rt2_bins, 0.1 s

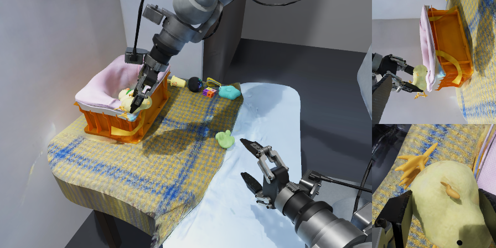R 589 70 194, 45 29 -84, 39 -91 -10, 55. L 289 169 190, 69 -70 -16, -16 7 -99, 88. Camera 291 561 601, 22 -73 -65, -96 -29 0

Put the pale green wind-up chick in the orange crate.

0 140 109 130 128 137 115 219 128 128 128 128 128 128 30
